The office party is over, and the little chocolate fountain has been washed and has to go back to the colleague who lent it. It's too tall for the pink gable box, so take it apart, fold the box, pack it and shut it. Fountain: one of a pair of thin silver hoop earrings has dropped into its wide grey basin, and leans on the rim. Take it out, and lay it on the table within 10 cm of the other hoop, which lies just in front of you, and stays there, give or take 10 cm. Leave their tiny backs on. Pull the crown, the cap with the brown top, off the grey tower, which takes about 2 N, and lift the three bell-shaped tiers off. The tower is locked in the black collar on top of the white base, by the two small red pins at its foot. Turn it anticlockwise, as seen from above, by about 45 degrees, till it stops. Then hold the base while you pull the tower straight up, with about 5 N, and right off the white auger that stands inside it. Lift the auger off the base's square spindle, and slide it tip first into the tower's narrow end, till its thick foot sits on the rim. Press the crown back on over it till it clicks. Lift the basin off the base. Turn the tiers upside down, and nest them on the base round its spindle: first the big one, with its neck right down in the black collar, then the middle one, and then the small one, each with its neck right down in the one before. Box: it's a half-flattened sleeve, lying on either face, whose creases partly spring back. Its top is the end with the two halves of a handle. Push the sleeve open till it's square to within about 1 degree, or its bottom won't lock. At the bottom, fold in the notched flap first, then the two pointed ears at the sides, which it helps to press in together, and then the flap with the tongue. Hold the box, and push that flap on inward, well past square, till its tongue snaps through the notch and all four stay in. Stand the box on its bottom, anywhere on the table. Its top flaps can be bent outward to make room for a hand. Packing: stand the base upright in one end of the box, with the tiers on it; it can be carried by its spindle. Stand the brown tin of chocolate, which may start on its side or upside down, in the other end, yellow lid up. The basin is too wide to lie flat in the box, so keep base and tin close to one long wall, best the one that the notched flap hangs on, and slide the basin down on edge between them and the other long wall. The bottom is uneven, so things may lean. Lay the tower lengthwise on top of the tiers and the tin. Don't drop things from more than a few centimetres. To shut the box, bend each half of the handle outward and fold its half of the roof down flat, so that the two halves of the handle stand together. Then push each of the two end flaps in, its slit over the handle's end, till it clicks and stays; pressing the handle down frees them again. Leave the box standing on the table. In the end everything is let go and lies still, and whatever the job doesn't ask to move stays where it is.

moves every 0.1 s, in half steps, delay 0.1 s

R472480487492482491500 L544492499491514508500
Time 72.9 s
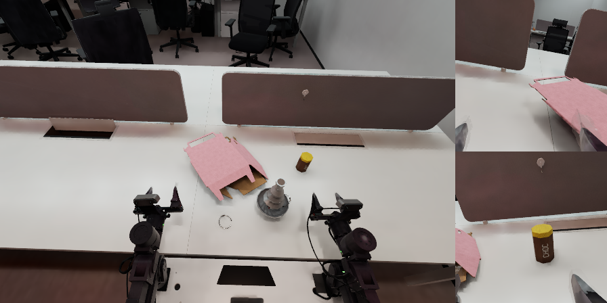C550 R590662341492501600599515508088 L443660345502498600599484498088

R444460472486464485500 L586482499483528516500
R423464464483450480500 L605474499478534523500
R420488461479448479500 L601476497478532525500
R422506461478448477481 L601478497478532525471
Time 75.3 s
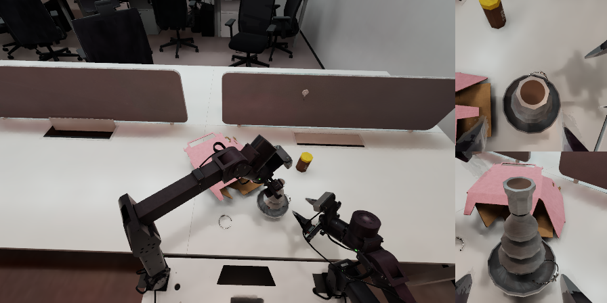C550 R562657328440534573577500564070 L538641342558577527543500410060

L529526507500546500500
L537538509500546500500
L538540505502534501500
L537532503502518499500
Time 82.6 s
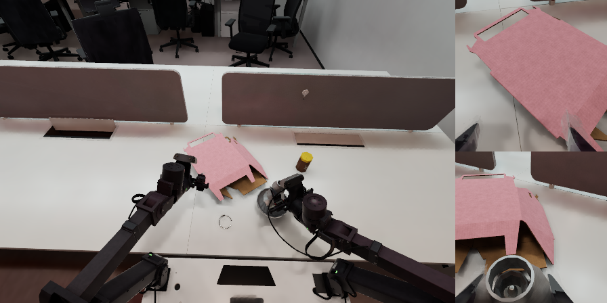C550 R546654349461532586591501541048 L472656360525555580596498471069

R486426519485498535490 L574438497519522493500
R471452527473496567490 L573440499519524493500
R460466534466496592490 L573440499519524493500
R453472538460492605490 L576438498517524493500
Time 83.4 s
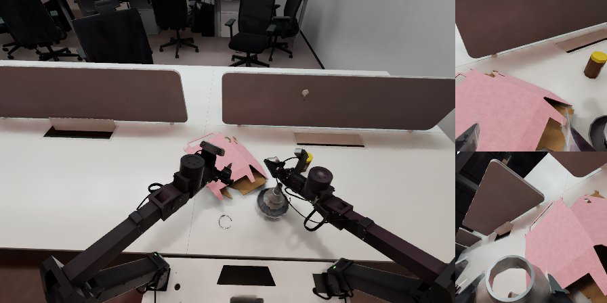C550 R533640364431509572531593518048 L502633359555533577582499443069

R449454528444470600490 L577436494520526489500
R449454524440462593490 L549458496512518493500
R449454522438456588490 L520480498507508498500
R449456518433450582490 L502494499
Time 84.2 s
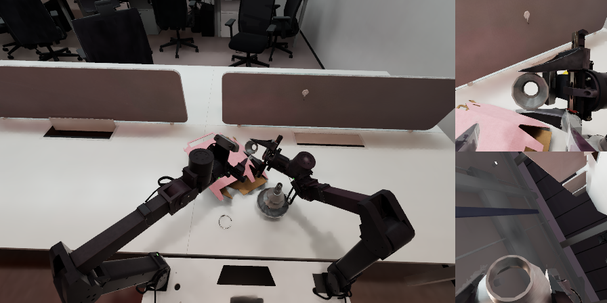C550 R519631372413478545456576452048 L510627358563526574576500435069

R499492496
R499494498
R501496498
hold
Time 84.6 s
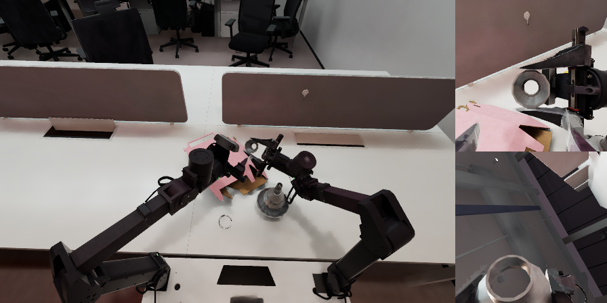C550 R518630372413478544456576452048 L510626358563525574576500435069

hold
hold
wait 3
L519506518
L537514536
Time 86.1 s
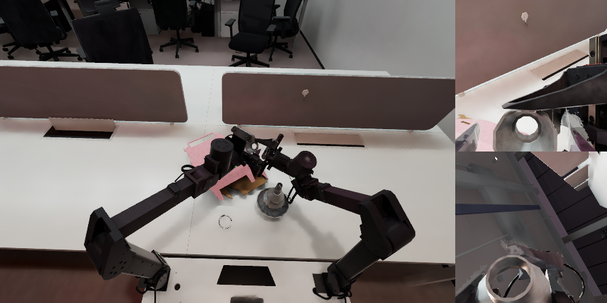C550 R519630372413478543457576452048 L523631372563526574576500435069

L502500501502500501468
L502500501502500501468
L499502502500500500480
L498504501500498500491
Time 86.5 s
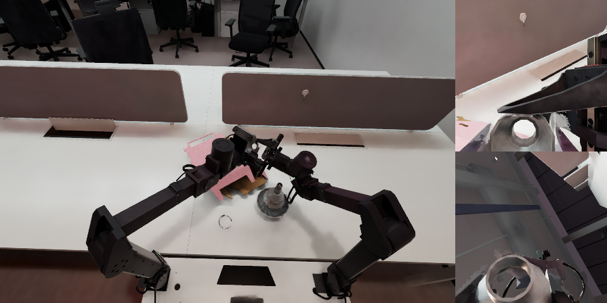C550 R519630372413478543457576452048 L523631372563525573575501434048

L499502502500500500491
L499502502500500500491
R500500500499500502523
R500500500499500502523
R498500499499500502516
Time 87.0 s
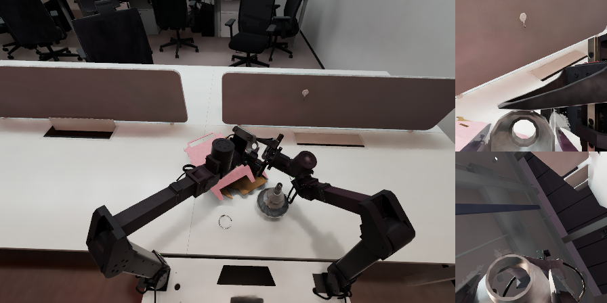C550 R519630372413477543456576452068 L523631372563525573576501434048

hold
R532510483
R569520467
R583500440506504495500 L467500507499498502490
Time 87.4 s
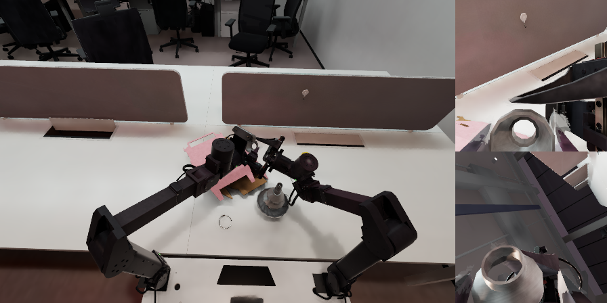C550 R524633369413478544456575451069 L523631372563525573576501435048

R577476419511506493500 L431500512498496501490
R565488403533522468500 L397516496490482505490
R562520406549542444500 L387538474485472508490
R559540416559550424516 L379556463478462510490
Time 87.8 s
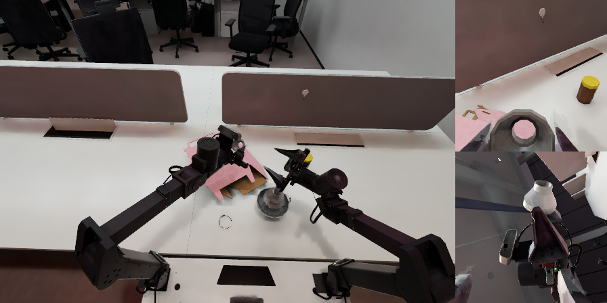C550 R540629348417484554468592478072 L503635371552531580584501445048

R559548424562548414516 L375562464476458509490
R556552427556538404510 L371560463476456509490
R553552430552532399500 L372562461474456509490
R551552436549526394500 L372562461475456507490
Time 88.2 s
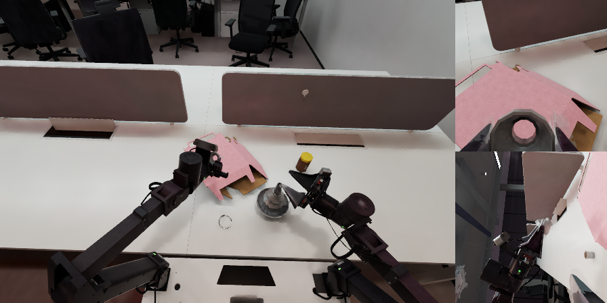C550 R550634332428504569522596517085 L480645364527544585595500470048

R549554442547524393500 L372564459474456504490
R537566467546518391500 L372564459474456503490
R528576490547514389500 L375564458474456503490
R516584509545508386500 L374562455475456501490
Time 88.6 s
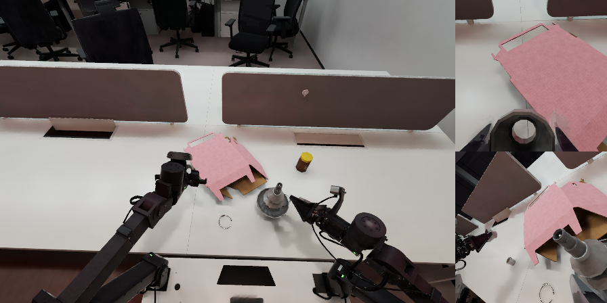C550 R554643325442522578570562535085 L458655358505555583600499495048

R509590519545504386500 L374560453473456500490
R502608528533502412500 L377558450474458496490
R497616530524502441500 L380556447475458494490
R496570520515500473500 L383552443475460492490
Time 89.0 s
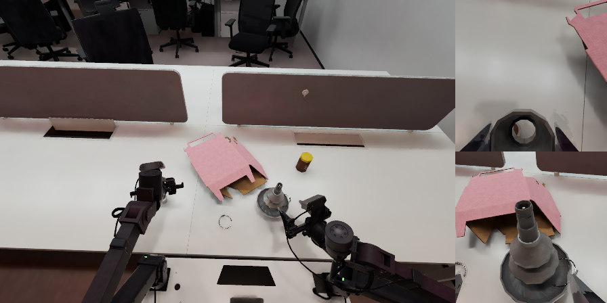C550 R554664329459535584590506542085 L433664350481567572597499526048

R499514510509500492500 L383550443476460490490
R498486506 L385550444478462489490
R499496502 L385550444479462487490
R499496502 L387550445479462485490
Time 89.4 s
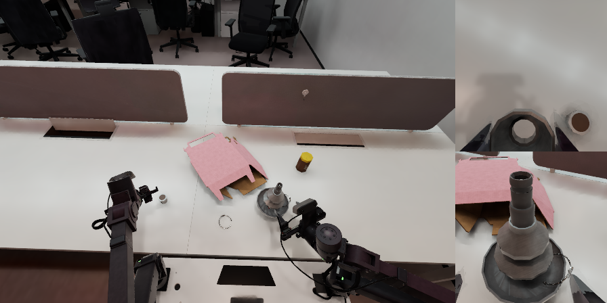C550 R554667330460534585590501543085 L409673339467577554585499553048

R501496502 L389546447481462486490
R501496502 L385540450485462487490
L382536454487462488490
L382538454490460486490
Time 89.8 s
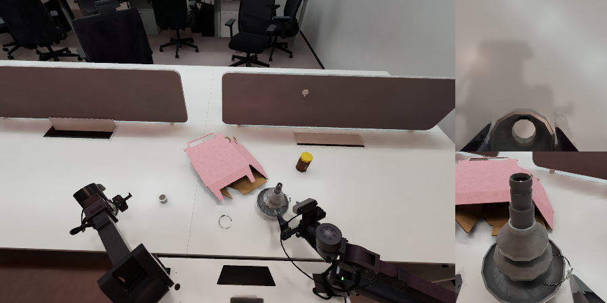C550 R554666330460534585591501542085 L383683328462587532564500577048

L383538452490460484490
L416544466493470488490
L448548478496480493490
L480550492497490495490
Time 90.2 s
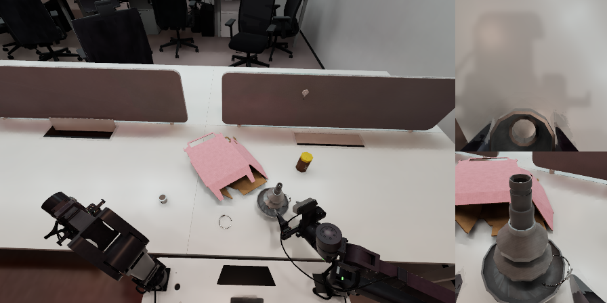C550 R554666330460534585591501542085 L369691322463590522551500586048

L493548496
L502530499
L502512499
L504504499
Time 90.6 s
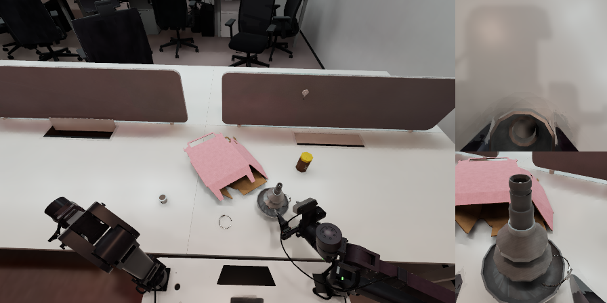C550 R554666330460534585591501542085 L368697322462590521549500587048

L505504497
L505504497
L505504497
L505504497
L505504497
L505504497
L504504499
L504502499
L504502499
L504502499
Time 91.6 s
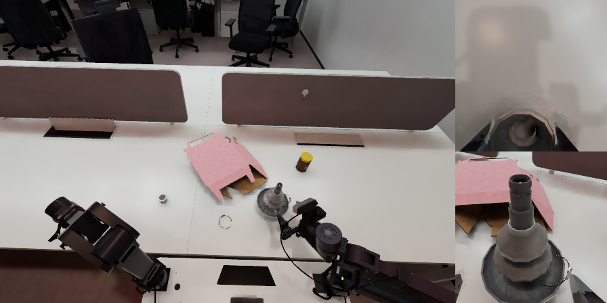C550 R554666330460534585591501542085 L368697322462590521549500587048

R489510524 L504502499501502498523
R477518547 L504502499500502500523
R468522555 L500500500499500502516
R467520555 L493494504
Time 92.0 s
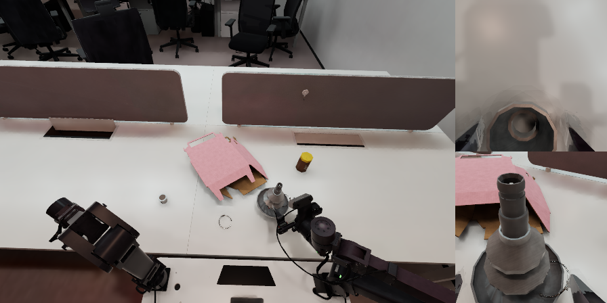C550 R552670337462535586592500540085 L369698321465591520549500587069

R472514544503496503500 L498458501
R477508533503498503500 L502422499
R481506530 L537410509505512506500
R482506530 L571422520506522506500
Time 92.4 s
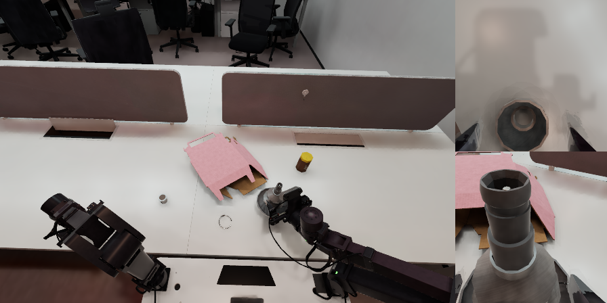C550 R548674346462536586591500540085 L372685322461589523552500586069

R486500519 L606440537508536509500
R492496506 L623452550509544511500
R496496499501498502468 L630458554510548514517
R498500499502498501468 L628456554512546514517
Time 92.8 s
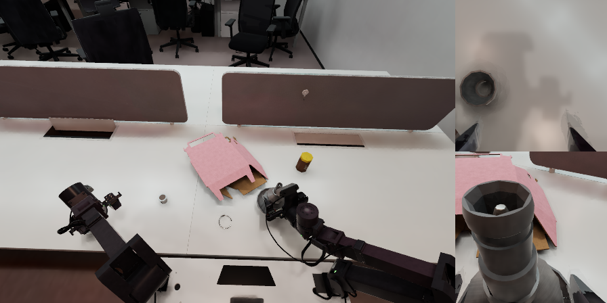C550 R546674347462534586591500541074 L393675331463584539572500569075

R499500498502498501480 L577474530508526509510
R499500498500498500490 L525492508503506503500
R499502498500498500490 L499504498
R499502498500498500490
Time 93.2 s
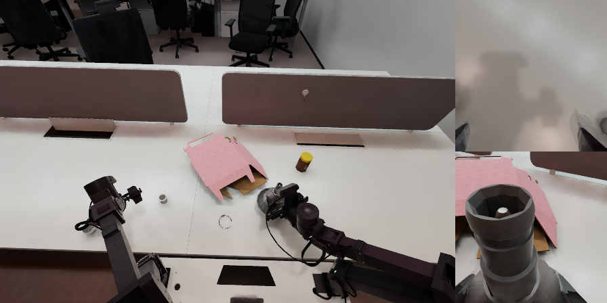C550 R546673347461534586591500541064 L402672335465582546580500561085

hold
hold
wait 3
R500480500 L535484509505514504500
R500458500 L570468517511528505500
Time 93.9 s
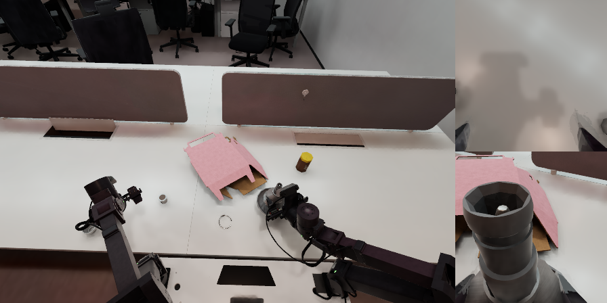C550 R546671347460533586591500542064 L406670336465579550582501557085

R500424500 L592462520515534507500
R502408499 L595466518513534506500
R504400501 L593466516511532505500
R505402506 L589464517511532504500
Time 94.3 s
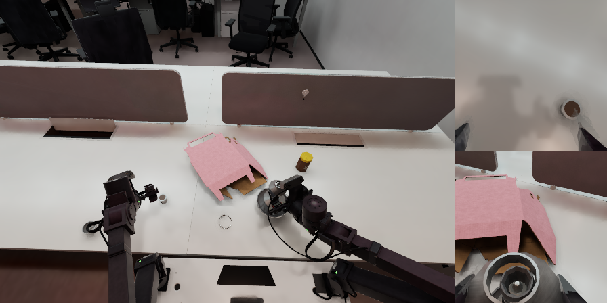C550 R546655348460531586591501542064 L422664340475573563593500537085

R490426520481500536490 L588460519513530504500
R472450535466500576490 L588458519515530505500
R456470541456496604490 L588458519516530503500
R449460543457496619490 L588456521518530501500
